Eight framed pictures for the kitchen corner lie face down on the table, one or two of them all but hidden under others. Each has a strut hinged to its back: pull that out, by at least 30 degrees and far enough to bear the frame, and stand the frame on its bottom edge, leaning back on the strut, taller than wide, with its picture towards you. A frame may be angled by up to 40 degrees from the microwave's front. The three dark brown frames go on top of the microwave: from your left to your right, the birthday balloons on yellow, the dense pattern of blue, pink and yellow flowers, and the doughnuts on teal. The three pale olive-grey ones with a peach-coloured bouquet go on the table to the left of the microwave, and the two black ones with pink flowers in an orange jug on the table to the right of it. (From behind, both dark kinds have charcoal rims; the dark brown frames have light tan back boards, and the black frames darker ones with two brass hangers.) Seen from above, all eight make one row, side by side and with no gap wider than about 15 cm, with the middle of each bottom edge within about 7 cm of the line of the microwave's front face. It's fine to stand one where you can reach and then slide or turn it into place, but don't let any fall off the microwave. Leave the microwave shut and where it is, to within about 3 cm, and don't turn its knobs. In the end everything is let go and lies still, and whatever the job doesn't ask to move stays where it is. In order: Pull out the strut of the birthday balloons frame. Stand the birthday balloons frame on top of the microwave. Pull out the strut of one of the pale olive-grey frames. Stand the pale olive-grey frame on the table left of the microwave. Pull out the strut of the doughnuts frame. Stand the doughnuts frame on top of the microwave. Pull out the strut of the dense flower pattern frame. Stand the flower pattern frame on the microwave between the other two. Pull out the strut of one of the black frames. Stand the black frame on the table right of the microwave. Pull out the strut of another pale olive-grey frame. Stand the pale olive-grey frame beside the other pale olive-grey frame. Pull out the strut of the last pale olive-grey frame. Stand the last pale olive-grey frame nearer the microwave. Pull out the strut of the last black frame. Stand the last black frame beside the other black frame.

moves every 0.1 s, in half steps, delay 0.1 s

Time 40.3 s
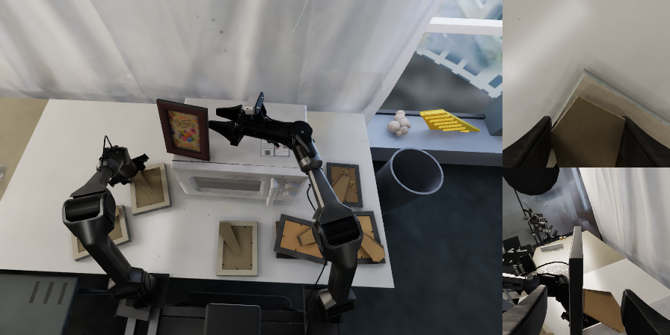C564 R476648358403500524523534591057 L388742355482597514567502574050

L500514500498500500460
L500514500498500500460
L500514500498500498460
L500512500
L502512500
L502512500
L502510500
L502510500
L502510500
L502510500
L502510500
L502510500
L502510500
L502510500
L502510500
L502510500
R517502477507500486500 L502486500
R534506456512502471500 L502464500
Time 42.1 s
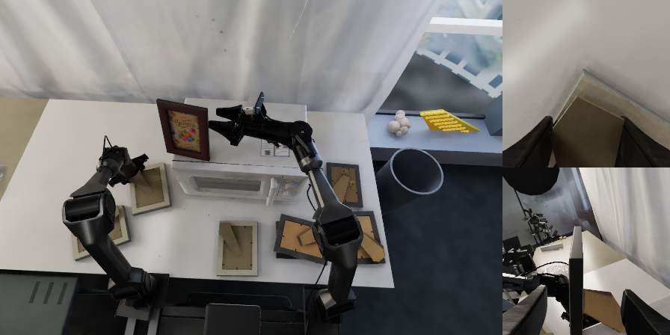C564 R476648357403501524523534591057 L388742355482597514567502574048

R560518420519502449500 L516444471490514499490
R580530397524504434500 L531422444484528499490
R583552379524502425500 L559432404478546497490
R581566371521502421500 L583456379476560493490
R568580366519498419500 L607476370481564487490
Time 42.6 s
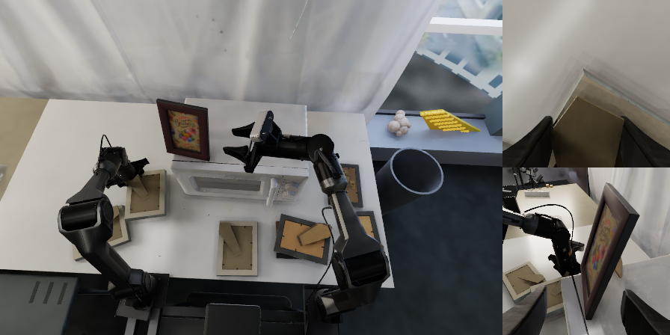C564 R489650338409532526530509595057 L392736345484598508578508562048

R560586364517496421500 L617482369489562481490
R544590361520492423500 L628472384502554474490
R538590364522488425500 L636464400514548467490
R531586372528484430500 L648454421524540461490
R527580384534480438500 L655446435527536454490
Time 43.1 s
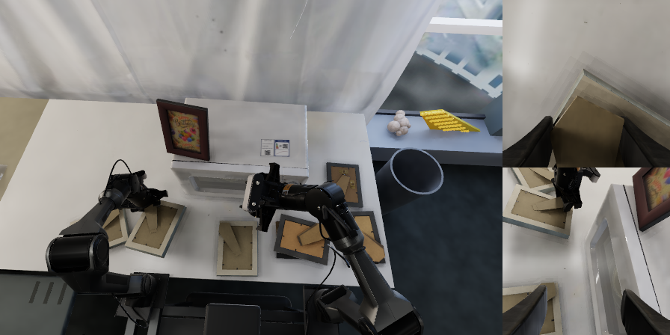C564 R500664309432569527520482596057 L413735321499600504595500530048

R520570403541476448500 L661438447527532450490
R515560419546474457500 L664432456523532447490
R506554434552470469500 L668432458515534445490
R503550440555466477500 L670432458509536445490
R497550446561460486500 L669438450499542448490
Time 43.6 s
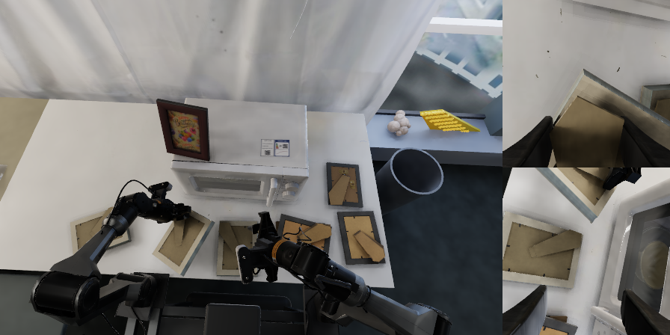C564 R505680283456582537484453587057 L446725309536592514593463504048

R495550448564452494500 L669444442493548448490
R493554452564446500500 L655454441489548455490
R493558452564440504500 L641460440486548461490
R494556464554446507500 L611466448488538469490
R495552474545454507500 L588468455489532475490
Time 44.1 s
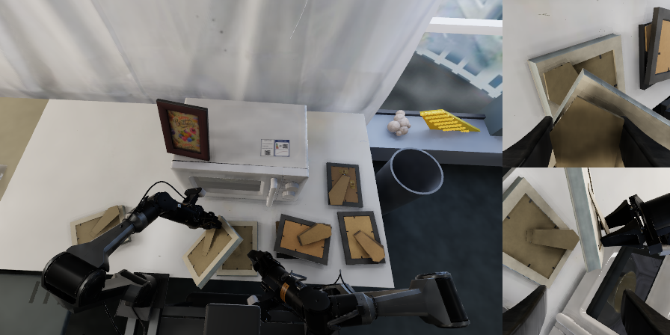C564 R506692272445567550453425548057 L475721300560580495578440482048

R493528486526472506500 L554470471493520480490
R489508491512484505500 L533468480497512484490
R488496493504492504500 L521468487499508488490
R490494495502494504500 L517470487499506490490
R492496496 L515470487499506490490
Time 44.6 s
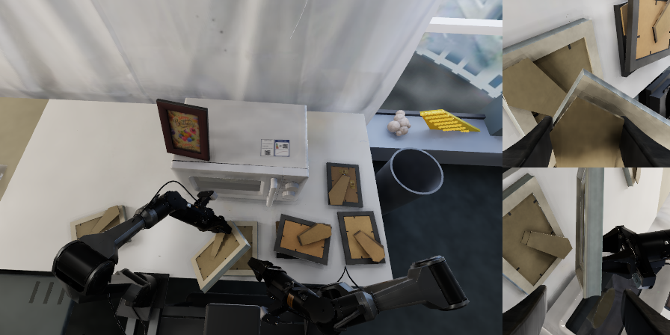C564 R506697270436558550449419529057 L482721297564576487573435478048

R492496496 L515470489499506490490
R494498496 L514472491500504492490
R496498498 L510478495500502494490
L504488498
L502496500
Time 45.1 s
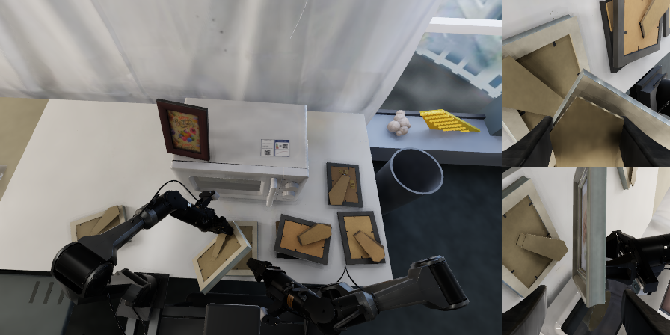C564 R505697270434557550450418527057 L484718295567573485570432477048

hold
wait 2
R492502504496500496500
R482504509494500492500
R465508516489500487500
R449514521487498483500
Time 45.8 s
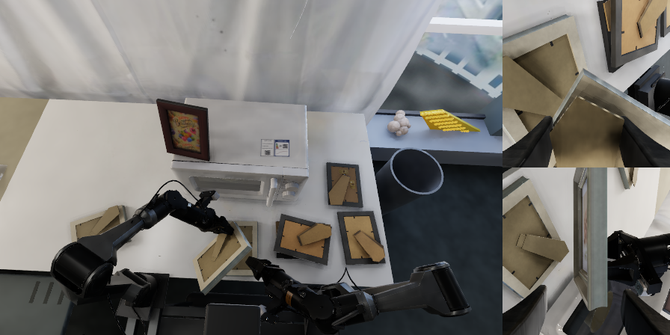C564 R504697271436559549449419530057 L484717295567573485569432477048

R441524523487498485500
R441530525489496487500
R447530523492498492500
R453530523494498496500
R469518514496498500460
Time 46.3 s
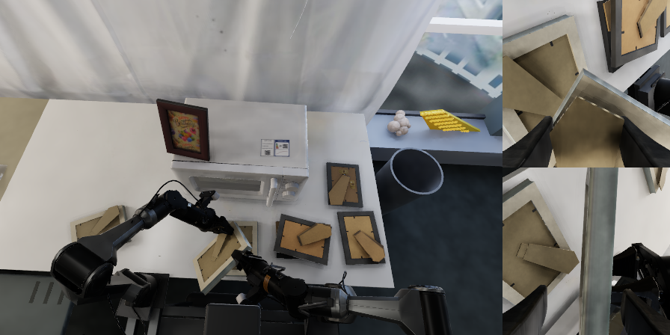C564 R495704276443570544440429535057 L484717295567573485569432477048

R480504507498498502460
R488494505500500502460
R496500502500500498476
R498502502500500498480
R498502502500500498480
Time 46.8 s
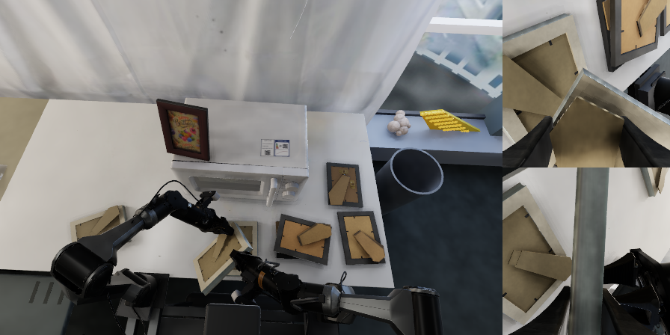C564 R492705277442569543440428535021 L484717295567573485569432476048

R498502502500500498480
L492492502510490497490
L486486505518482493490
L476478507527470490490
L472474506533464488490
L470470504537460486490
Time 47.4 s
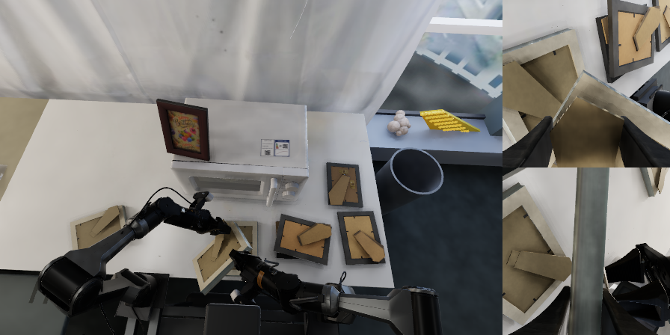C564 R491705277442569543440428535021 L481715296570571500569432477048

R502504500 L470472502539460486490
R502504500 L472476500533464488490
L476478497529468488490
L486486499520480493490
L492494500510490497490
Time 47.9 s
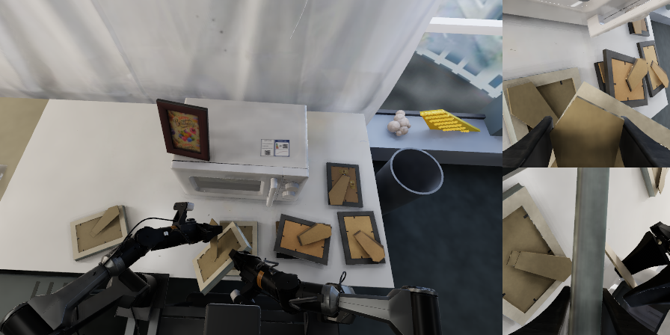C564 R491705277442570543440428535021 L476709296572561534569431477048

L498498502
hold
hold
L500498498502500500520
L500498498502500500520
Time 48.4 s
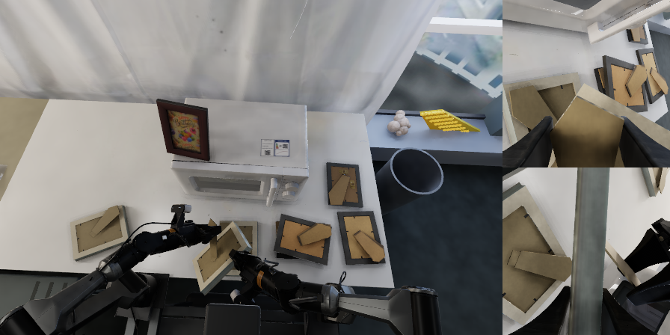C564 R491705277442570543440428535021 L475709296571559537569431478049

L500500498500500500517
R498490500 L498504502
R494484500 L498504502
R494486500 L498504502
R494486500 L498504502
R494488500 L484492495
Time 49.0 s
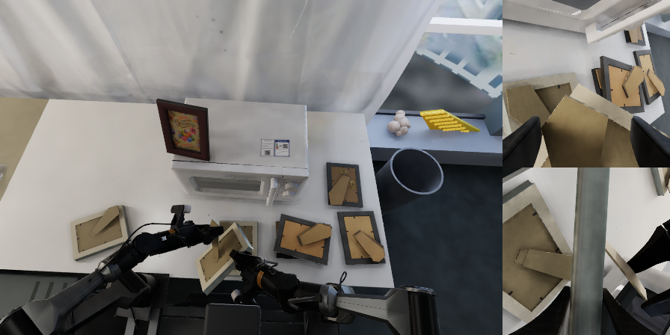C564 R492708277444571543438430536021 L475708295572559538568430479067

R496488500 L469480488
R496490500 L450458475492496498500
R496494500 L440442463482490495500
L456442468457474488494
L477448475437460484494
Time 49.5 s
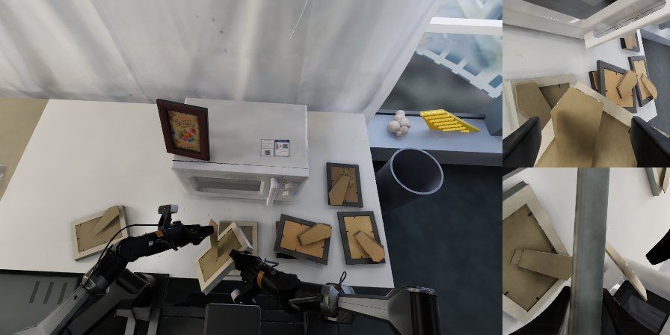C564 R492706278443570543439429535021 L468700293572558539567428484066

R502498508490514507490 L493454482425448480494
R507494518483528511490 L499458486421444479500
R516494531469548518490 L503462484419444481500
R522496541459562520490 L507464484419444483500
R531502546455570521490 L507468484423444484500
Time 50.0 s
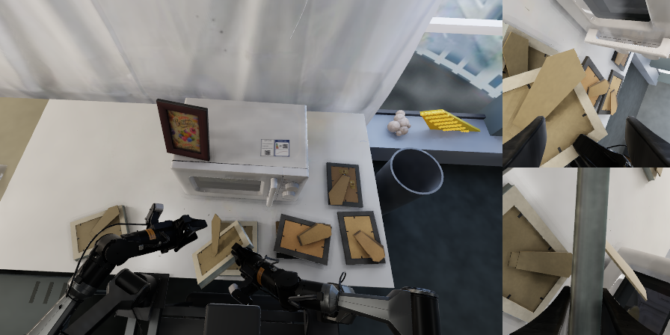C564 R493705281445570545451429550021 L467688290569564534550425542059

R535506546453574521490 L507470488429444484500
R535506544453576523490 L508478494441454487500
R534504542453576525490 L510486497451462491500
R528496532458568528490 L506496498470478498500
R521488525460562530490 L502504498484490501500
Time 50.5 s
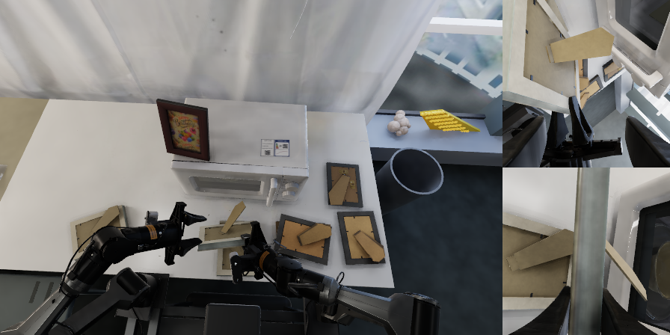C564 R499704289455575549492442581021 L470681289566569529523445580059

R513486515467548526490 L498508498492496504500
R511482509473538524490 L498510498496500504500
R506490504485524515490 L498510498
R504496502490512507490 L498510498
R504502500496506502490 L500508498
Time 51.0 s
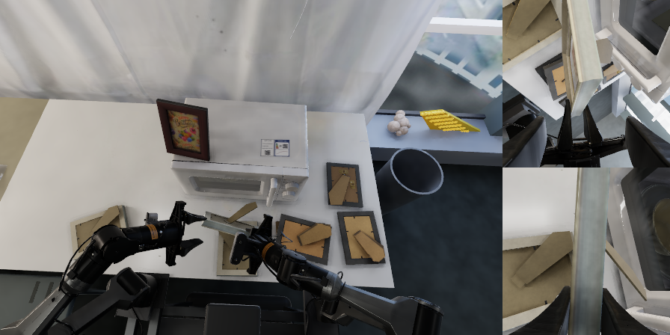C564 R501701292457577548529461588021 L470680289566570528519449584059

L500506500
R502502498 L500504500
R502502498
R502502498
hold
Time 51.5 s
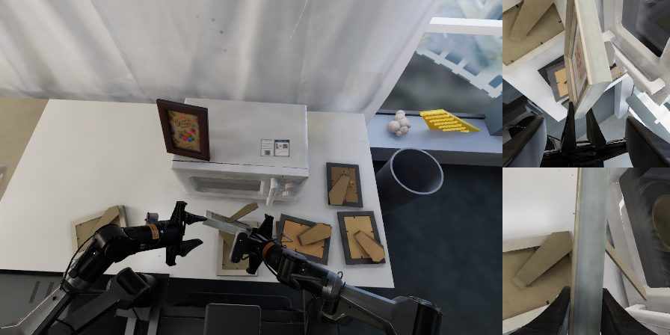C564 R502701292458577548532463587021 L470681288565571527520450584059

hold
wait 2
L512512507492506504500
L527524516484512509500
L541538524480516509500
L552542525480516507500
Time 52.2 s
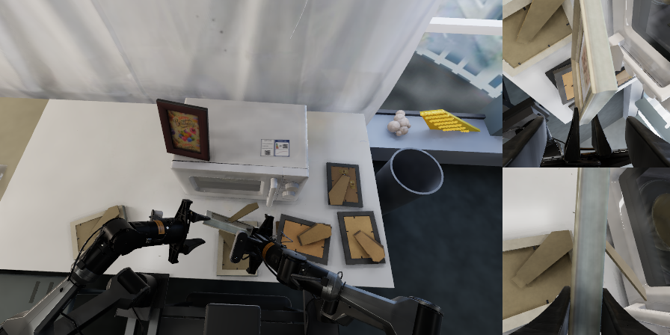C564 R502701292458577548532463587021 L471684289563575522524455586059

L549540521486514505500
L545534517492510502500
L541526512
L539522512
L527512508502500494460
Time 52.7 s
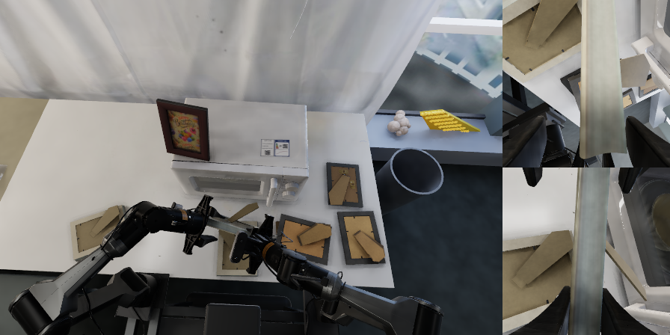C564 R502701292458577548532463587021 L480694293558581507535467588059

L516506505502500496460
L508502502500500496460
L504500500500500498476
L504500498500500498481
L504500498500500498481
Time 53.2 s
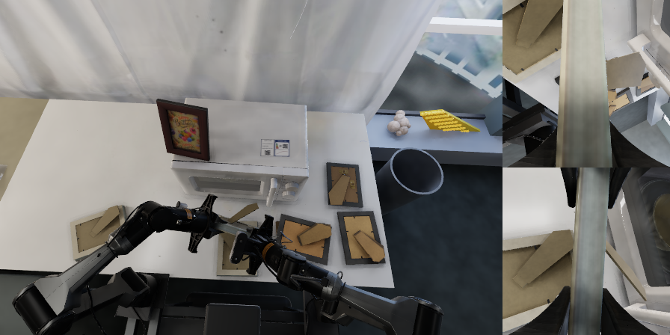C564 R502701291458577548532463587021 L483696294559580508534466588020

L504500498500500498481
hold
hold
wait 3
R498500502500500502532
R498500502500500502532
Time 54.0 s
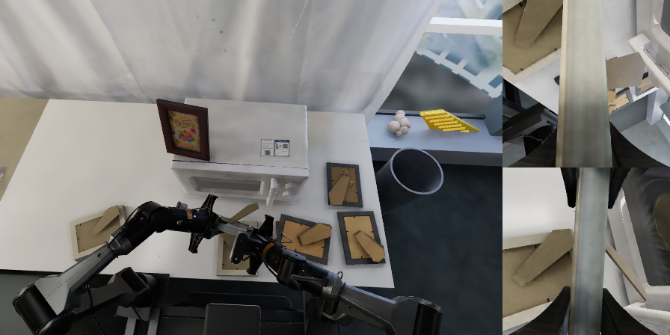C564 R502701291458577548531463587024 L483696294559580508534466588020

R500500500500500500525
R506506500498502496506 L498496506
R508508500 L498494506
R508508500 L498496506
R506508500 L498496506
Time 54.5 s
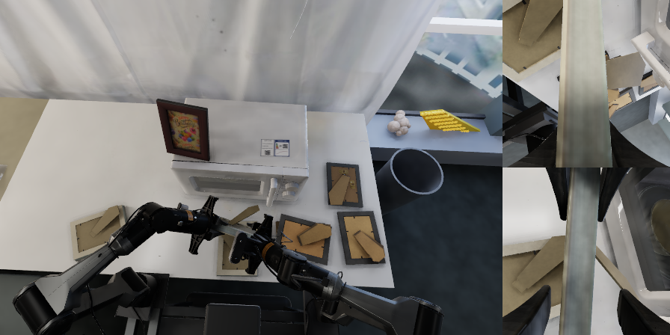C564 R501700292456576548532463587052 L483696293559580507535467588020

R517484485 L498496504
R528462472 L498496504
R547448477492516504506 L500496502
R559446489486530509506 L500496502
R575466512477556515508 L476494507510504503490
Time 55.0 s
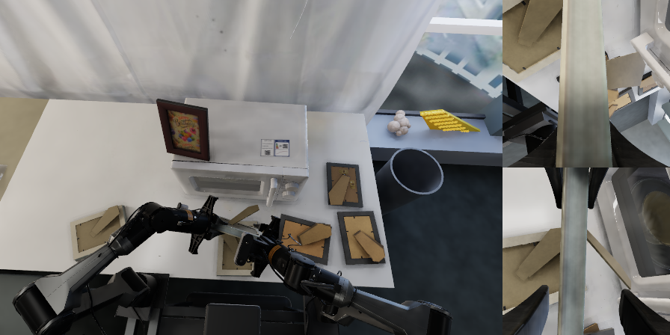C564 R507694289459577549537464586056 L483696294559580507534467588020

R584486531469574520506 L455494511521510509490
R588502539467586522507 L413496513537518520490
R588510539465588524505 L379502513550526533490
R588516533467588524506 L350514509555528547490
R588522529469590524500 L336520505555528555490
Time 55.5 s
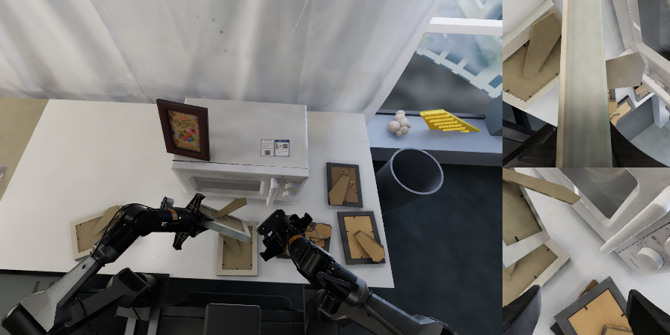C564 R522692294475582552576484562066 L473694297555581517542455579020

R586528525471590522506 L330526502548524563490
R585534521471590522500 L330528500542522568490
R585542519471592520506 L328528502530514572490
R585546515471592520500 L328528506522510575490
R585550511473592518506 L331522524510498574490
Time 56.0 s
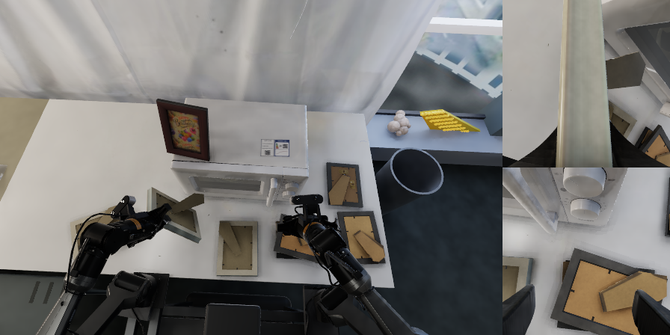C564 R542697300496589545600506496076 L436698299522588541572457554020

R584554505473592516505 L334516538502492572490
R586556501475592515506 L345508565495482560490
R588558497475594515500 L357500590493478552490
R590560491477594513506 L370496614492478543490
R589560487477594513505 L379496623494478536490
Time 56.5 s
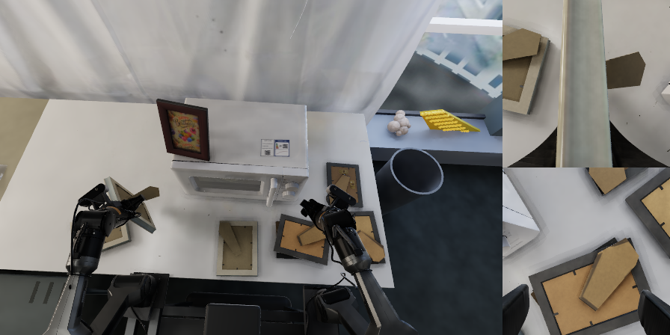C564 R557704302510595531578512439085 L408700307484590540579487561020

R591558483477596513500 L379504623494476532490
R591556479479596513500 L379510621494476530490
R591552477483596513500 L372516614492478533490
R591546477485596511500 L370518606492478533490
R591540475489596511500 L361518590490478537490
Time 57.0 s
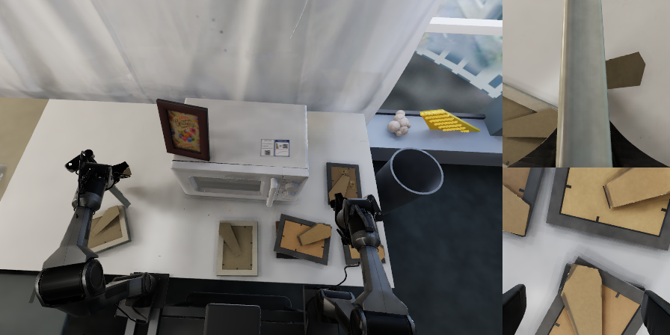C564 R576714301516598509520506402089 L384703332460587528568508572020

R591536473491596511500 L352516579488478539490
R592534467492596508500 L353510555486480539490
R592532465494596508500 L356506534484482539490
R588532461494592506500 L384508511486484535490
R584530461496586506500 L412512499488488529490
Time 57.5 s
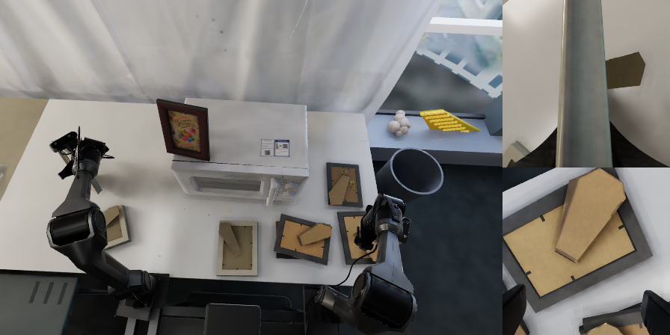C564 R598721296511599493446500416089 L354709349437577514553530580020

R566530464498568504500 L448506493491492521490
R550532469500552504500 L474498496495496512490
R527524484500530504500 L488490497498498508490
R510516495500514502500 L490486497500498508490
R500510500 L492488494498498508490
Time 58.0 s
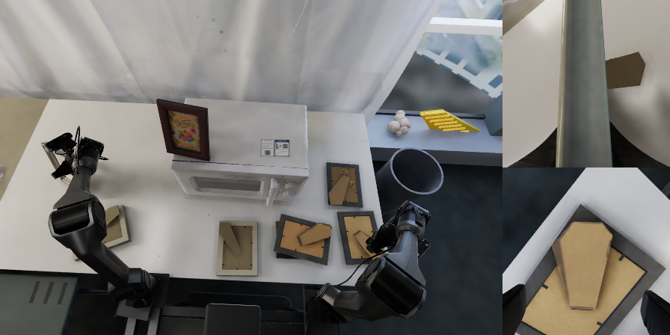C564 R610726290505599488417498444089 L347712349431572508548537580020

R498506500 L492488494498498506490
R496506500 L494490496
R496506500 L496492496
R496506500 L498494498
R498506500
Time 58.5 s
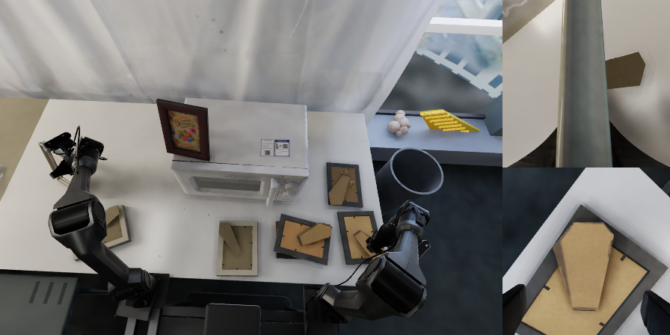C564 R611726290505599488417498445089 L345711348429570507546538580020

R498504500
hold
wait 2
L498506504502502504490
L494514506504502506490
L496520506504502504490
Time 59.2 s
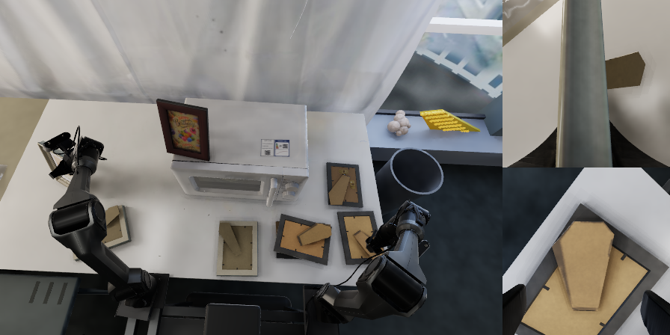C564 R610727291505599488417498445089 L345711348428569507545539580020

L500528506
L504532504
L504536502
L504530502
L504524502
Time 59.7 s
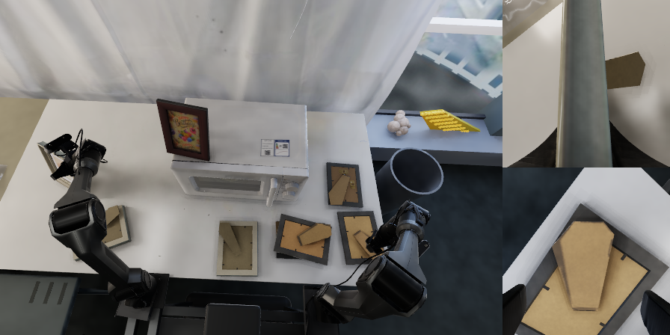C564 R610727291505599488417498445089 L344713348427568508544538581020

L504518502498502498539
L504518502498502498539
L504518502498502498530
L504518500498502498510
L504518498
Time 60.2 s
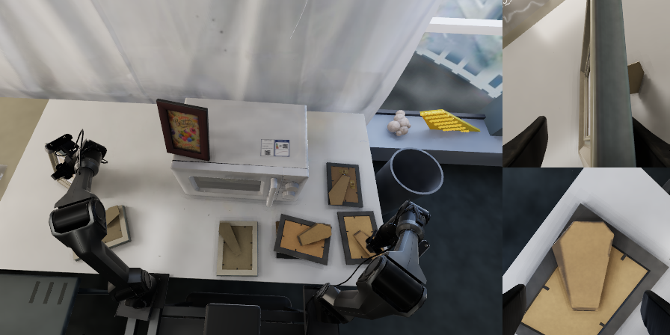C564 R610727291505599488417498445089 L344714349427567509545538581057

L504514498
L502508498
hold
hold
L520482499
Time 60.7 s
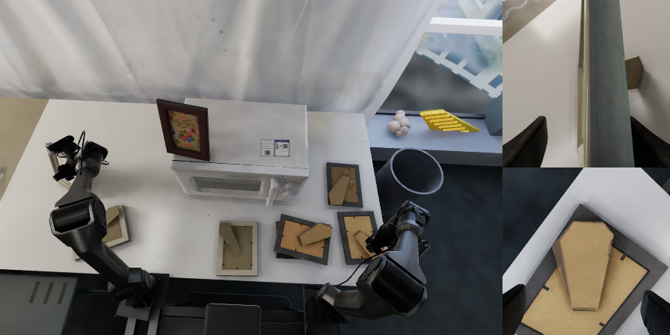C564 R610727291505599488417498445089 L344715348427568508545539580057

L538464496
L548454493
L547446489
L531464488
L515478489
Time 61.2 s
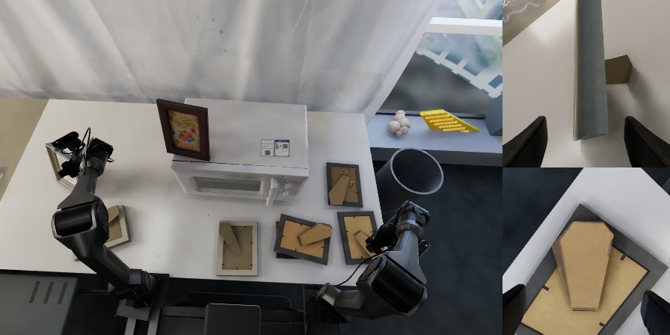C564 R610727291505599488417498445089 L351710349427567510546538580057

L506486492
L504488494
L504488494
L504488494
L502490496
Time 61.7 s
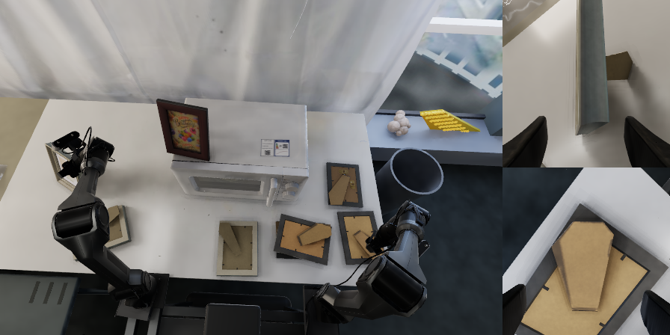C564 R610727291505599488417498445089 L352709348427568509546539580057

L502494498
L500496500
hold
hold
hold
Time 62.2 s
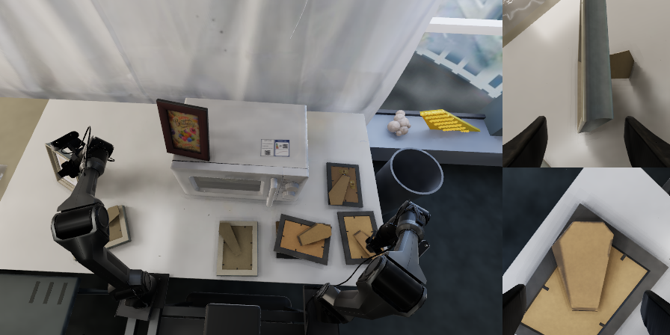C564 R610727291505599488417498445089 L352708348427568509546539580057

R509530489502500500500
R519558479504500500500
R525576475506500500495
R529578476506500498495
R523562485
R516548491
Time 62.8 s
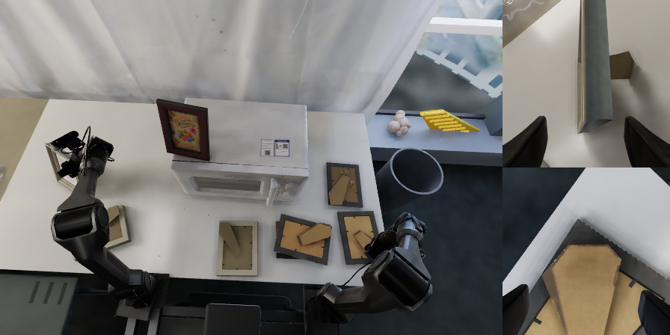C564 R613739286504599490416498446085 L352708348427568509546539580057

R512536495
R510534495
R510522495502498498460
R508510498500498498460
R508502498500498498460
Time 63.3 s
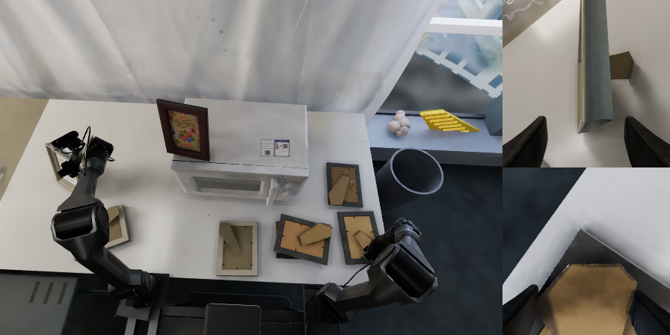C564 R614746286504600492415499447069 L352708348427568509546539580057

R506502496500498500460
R504502496500498500460
R504502496500498500460
R504502496
R504502496
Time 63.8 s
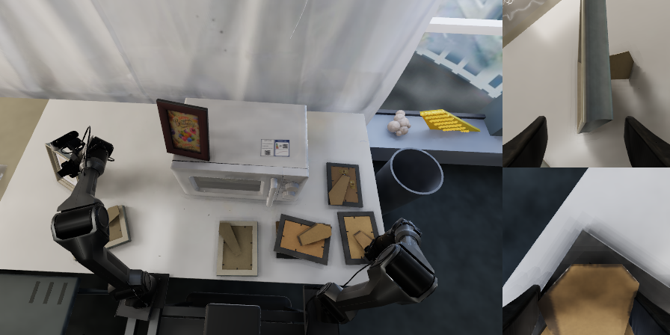C564 R614746286504600492416499446067 L352708348427568509546539580057

R502502496
hold
hold
hold
R500478498 L526500502500512496500
R500454498 L550500505498526492500
